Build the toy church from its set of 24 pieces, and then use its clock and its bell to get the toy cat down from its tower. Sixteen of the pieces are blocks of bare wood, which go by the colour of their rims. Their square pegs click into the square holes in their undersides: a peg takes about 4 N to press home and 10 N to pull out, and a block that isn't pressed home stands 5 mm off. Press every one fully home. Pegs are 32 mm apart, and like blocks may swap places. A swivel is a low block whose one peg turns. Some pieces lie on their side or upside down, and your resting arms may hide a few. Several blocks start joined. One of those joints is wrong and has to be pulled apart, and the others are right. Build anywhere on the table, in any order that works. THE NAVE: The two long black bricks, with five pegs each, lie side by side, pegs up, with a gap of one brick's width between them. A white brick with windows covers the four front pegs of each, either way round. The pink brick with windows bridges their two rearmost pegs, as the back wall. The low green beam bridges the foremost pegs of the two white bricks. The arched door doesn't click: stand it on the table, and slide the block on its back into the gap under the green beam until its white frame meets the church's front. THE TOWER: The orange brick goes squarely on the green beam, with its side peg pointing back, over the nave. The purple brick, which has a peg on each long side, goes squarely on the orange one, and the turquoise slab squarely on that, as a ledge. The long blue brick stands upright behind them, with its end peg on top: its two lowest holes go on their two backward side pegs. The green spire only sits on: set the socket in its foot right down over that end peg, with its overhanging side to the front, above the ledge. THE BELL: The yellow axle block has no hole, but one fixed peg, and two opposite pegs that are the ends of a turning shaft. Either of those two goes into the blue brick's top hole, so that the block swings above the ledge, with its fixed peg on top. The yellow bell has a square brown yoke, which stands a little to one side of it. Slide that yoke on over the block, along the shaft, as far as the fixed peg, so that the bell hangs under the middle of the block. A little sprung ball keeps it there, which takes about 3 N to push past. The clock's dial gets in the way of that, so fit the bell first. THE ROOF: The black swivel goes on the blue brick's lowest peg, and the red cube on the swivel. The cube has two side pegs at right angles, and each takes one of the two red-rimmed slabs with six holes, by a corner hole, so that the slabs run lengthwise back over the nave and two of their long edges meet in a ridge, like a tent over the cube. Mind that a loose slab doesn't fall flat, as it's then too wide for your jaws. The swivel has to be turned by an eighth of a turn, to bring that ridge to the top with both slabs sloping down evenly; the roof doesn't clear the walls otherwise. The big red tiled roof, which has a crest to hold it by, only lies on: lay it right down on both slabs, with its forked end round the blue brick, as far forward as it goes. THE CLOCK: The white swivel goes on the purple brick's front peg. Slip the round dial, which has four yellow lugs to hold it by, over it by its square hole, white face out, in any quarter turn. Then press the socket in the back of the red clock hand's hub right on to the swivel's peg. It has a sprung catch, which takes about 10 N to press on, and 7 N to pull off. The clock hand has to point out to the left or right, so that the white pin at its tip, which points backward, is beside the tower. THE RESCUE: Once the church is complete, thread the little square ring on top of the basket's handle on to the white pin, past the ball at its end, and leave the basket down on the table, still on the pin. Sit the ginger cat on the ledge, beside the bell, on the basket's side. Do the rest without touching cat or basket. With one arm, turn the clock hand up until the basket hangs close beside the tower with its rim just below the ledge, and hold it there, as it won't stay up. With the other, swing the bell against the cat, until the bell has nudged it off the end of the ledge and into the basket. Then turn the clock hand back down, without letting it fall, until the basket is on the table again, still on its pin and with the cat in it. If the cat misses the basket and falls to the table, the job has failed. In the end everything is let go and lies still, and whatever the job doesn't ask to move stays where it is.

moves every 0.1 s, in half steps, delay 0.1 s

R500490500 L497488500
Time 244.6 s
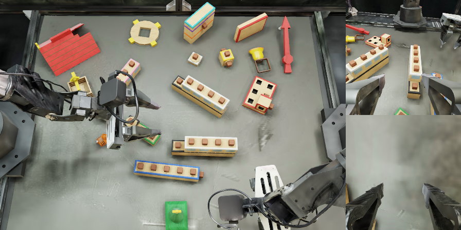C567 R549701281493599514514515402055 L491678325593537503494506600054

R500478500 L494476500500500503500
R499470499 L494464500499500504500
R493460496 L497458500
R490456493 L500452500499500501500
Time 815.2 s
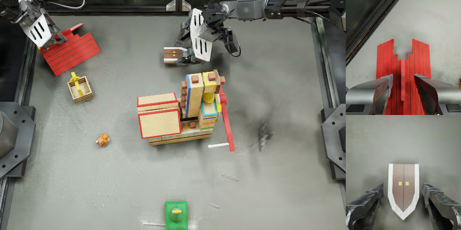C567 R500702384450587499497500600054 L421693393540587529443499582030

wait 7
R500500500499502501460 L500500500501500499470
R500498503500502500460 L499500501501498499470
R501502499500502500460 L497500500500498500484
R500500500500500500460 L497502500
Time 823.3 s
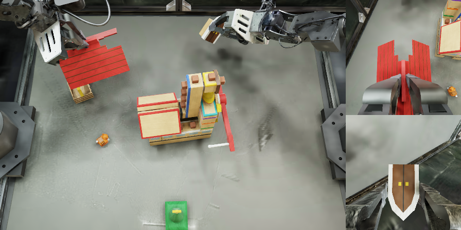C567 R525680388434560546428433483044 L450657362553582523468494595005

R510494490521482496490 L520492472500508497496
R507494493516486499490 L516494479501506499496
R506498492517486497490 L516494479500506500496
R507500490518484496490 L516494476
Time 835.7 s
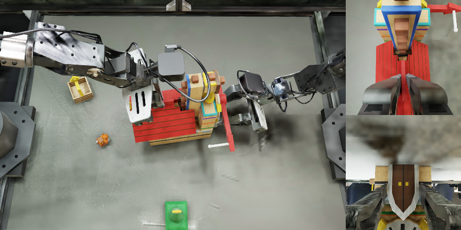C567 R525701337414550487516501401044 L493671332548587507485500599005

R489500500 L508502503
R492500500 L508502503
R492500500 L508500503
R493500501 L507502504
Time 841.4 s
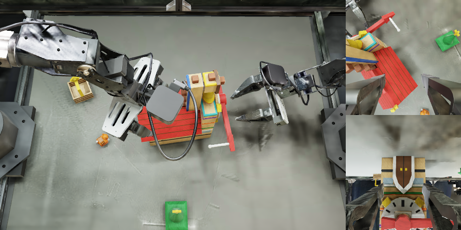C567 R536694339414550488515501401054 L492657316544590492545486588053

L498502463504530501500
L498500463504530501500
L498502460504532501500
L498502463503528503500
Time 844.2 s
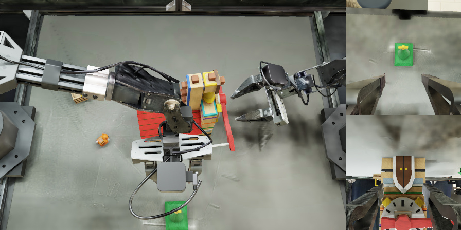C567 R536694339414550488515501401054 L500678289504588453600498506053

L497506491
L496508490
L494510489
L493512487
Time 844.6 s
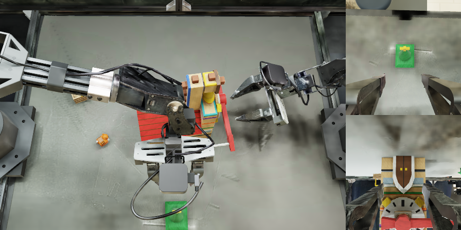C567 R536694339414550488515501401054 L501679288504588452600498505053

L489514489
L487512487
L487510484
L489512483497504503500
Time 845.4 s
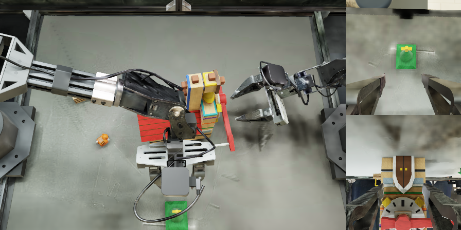C567 R536694339414550487515501401054 L502683287504587451600498505053

L487510484
L486512483
L486512483
L486510483
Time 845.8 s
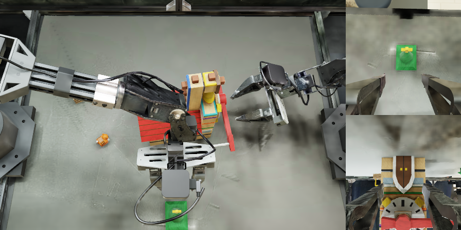C567 R536694339414550487515501401054 L502684286504587451600498505053

L486508486
L485504487
L485502487
L486502489
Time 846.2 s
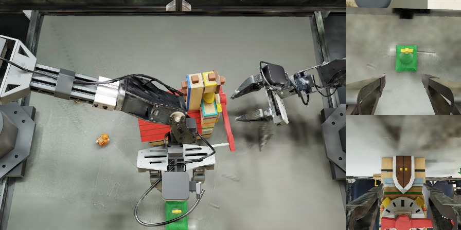C567 R536694339414550487515501401054 L502685286504587451600498505053

L486502489
L487500490
L489500491
L492500494
L496496496
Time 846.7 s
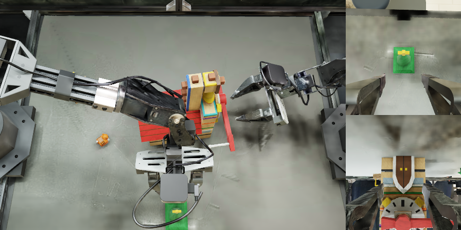C567 R536694339414550487515501401054 L501686284503587450600499504053

L499496499
L500494500
L501496501
L501496501
L499496501
L501496501
L503494500
L501496501
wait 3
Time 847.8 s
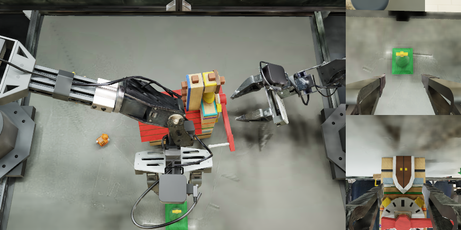C567 R536694339414550487515501401054 L500686284502587450600500504053

hold
L501512496
L503524489
L503538480
L499550473
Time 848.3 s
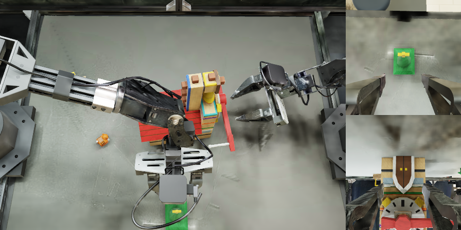C567 R536694339414550487515501401054 L501686283504587450600498504053

L498556472
L496556473
L496544482
L496536487
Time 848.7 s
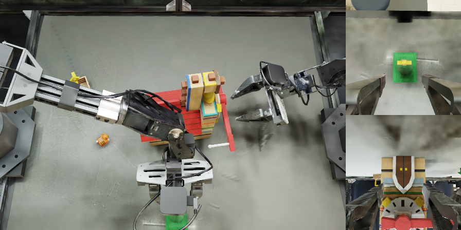C567 R536694339414550487515501401054 L502692279504587450600498504053

L496534487
L495536486
L493536484
L495536486
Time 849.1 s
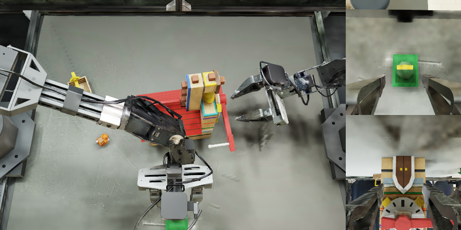C567 R536694339414550487515501401054 L502695278504586450600497504053

L495534486
L494532489
L492532489
L492532489
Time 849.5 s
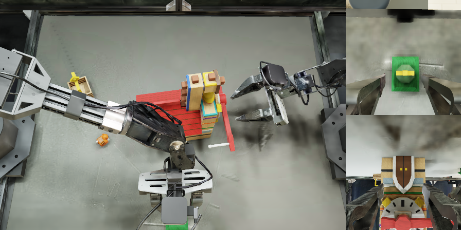C567 R536694339414550487515501401054 L502698276504586450600498504053

L493530490
L492526491
L493522493
L494518497
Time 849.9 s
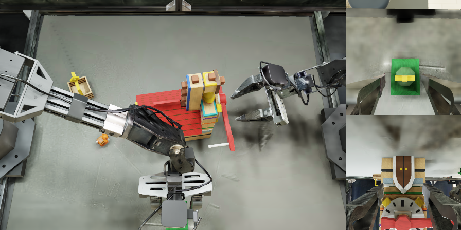C567 R536694339414550487515501401054 L502700275504586450600497504053

L493518499
L493518499
L493518499
L494514497
L496508496
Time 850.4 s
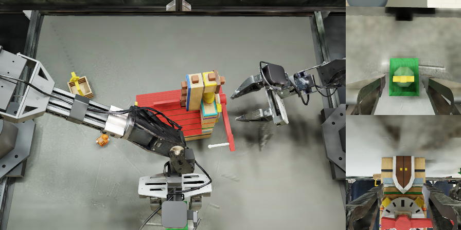C567 R536694339414550487515501401054 L501701275503587450600499504053

hold
hold
hold
hold
L499502501500500500460
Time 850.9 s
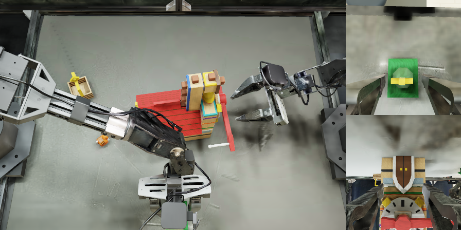C567 R536694339414550487515501401054 L501702274502587450600499504053

L501500501501500499460
L500500500500500500461
L500500500500500500473
L499500499500500500473
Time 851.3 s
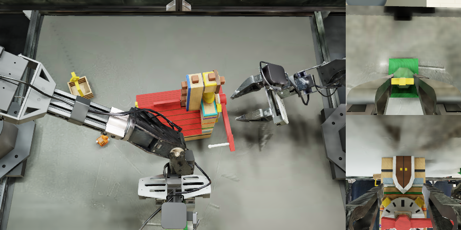C567 R536694339414550487515501401054 L501702274502587450600499504028

L499500501500500500473
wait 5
L506486500500500497490
L510470499500500494490
L513452499500500494490
L516434496499500493490
L517414497499500493490
L516404496499500493490
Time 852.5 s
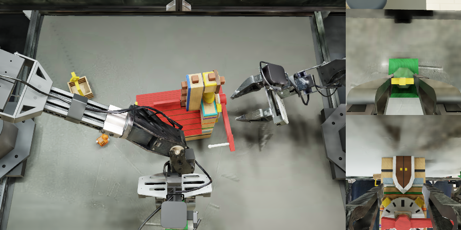C567 R536694339414550487515501401054 L501698275502587450600499503028

L518402504501492493490
L522402517504482496490
L529406530507470499490
L535408541510462499490
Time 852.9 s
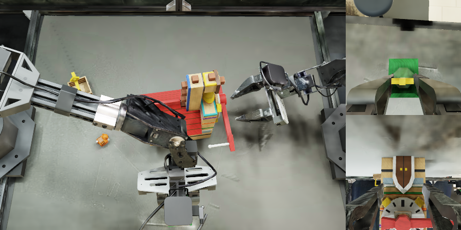C567 R536694339414550487515501401054 L503686276505588452599500510028

L536410549510458496490
L536412554510456496490
L536410560509456494490
L535410561507454493490
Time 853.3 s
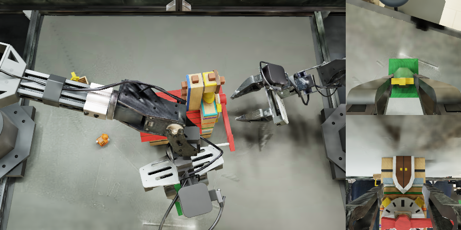C567 R536694339414550487515501401054 L507675282513591460594501534028

L530410560506454492490
L528410560506454492490
L525408563506454492490
L523408561504454490490
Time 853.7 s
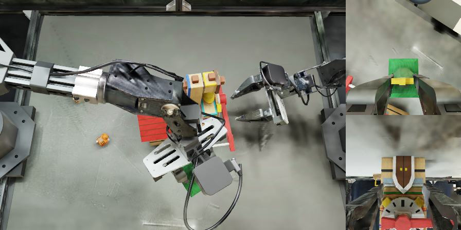C567 R536694339414550487515501401054 L510664291522593469581500558028

L519408562503454489490
L516408562502452487490
L513410562502452487490
L512408564500452486490
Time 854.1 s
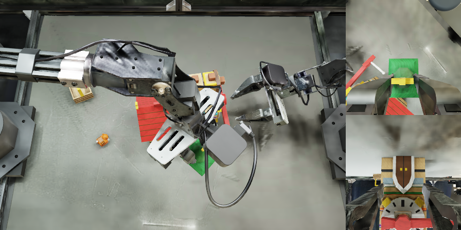C567 R536694339414550487515501401054 L512653299531593478562497578028

L512412567500454486490
L510416571499454487490
L510424574499452487490
L509426578499452487490
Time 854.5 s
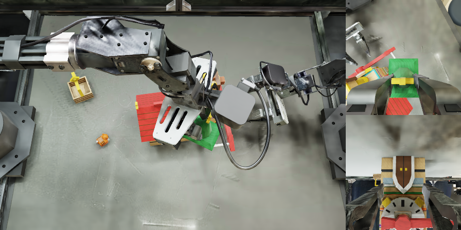C567 R536694339414550487515501401054 L513643308539591487539496592028

L509430581499452487490
L509434586499452487490
L507438588497452486490
L503444586497454486490
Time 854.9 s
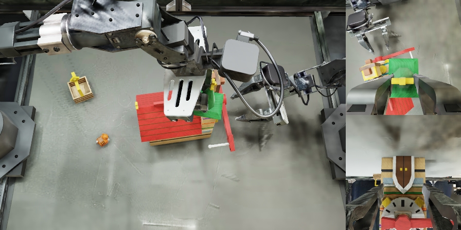C567 R536694339414550487515501401054 L514636320544590497512497599028

L502452565500468489490
L501460555500474489490
L501466552499474490490
L501470544499478490490
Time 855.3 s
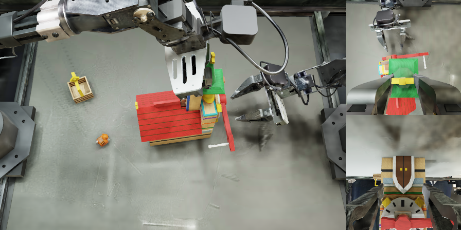C567 R536694339414550487515501401054 L514633328546589504494499600028

L501484535502486490490
L503494525503490492490
L500500520501492493490
L500494520501494493490
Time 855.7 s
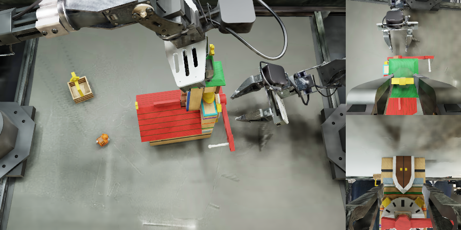C567 R536694339414550487515501401054 L514634332547588507488499599028

L500492520501494493490
L500492523501494493490
L498492521501494493490
L500494523501494493490
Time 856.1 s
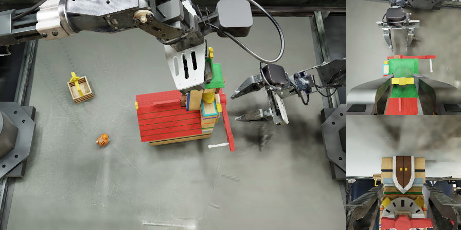C567 R536694339414550487515501401054 L514637332547588507487499599028

L498494521501496496490
L500496520501496496490
L501488518500496494490
L501482518501496493490
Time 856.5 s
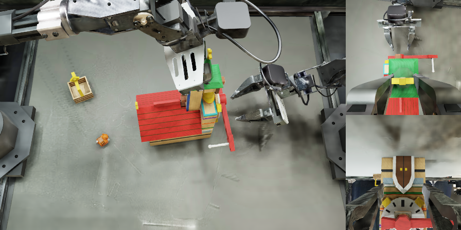C567 R536694339414550487515501401054 L514639333547588507487500599028

L500480517503496494490
L500480517503496494490
L500482517503496494490
L501482516503496494490
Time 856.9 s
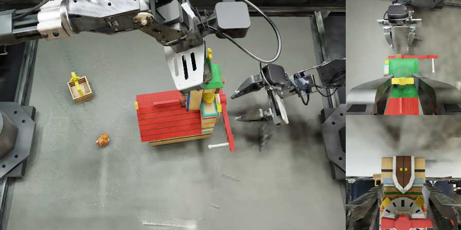C567 R536694339414550487515501401054 L514639334547588507486500599028

L501484513501496496490
L501488510
L501492504
L501490501
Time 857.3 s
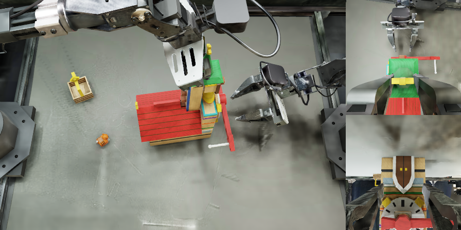C567 R536694339414550487515501401054 L514638335548587508485499599028

L500494500
hold
hold
hold
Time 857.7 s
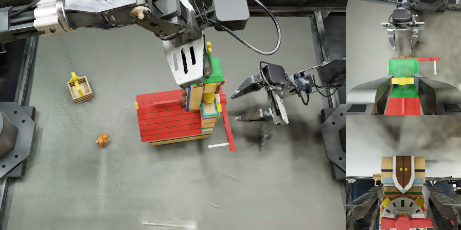C567 R536694339414550487515501401054 L514637335549587508485499599028

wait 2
L500504500
L500510500
L499512501
L496514501
L494520503
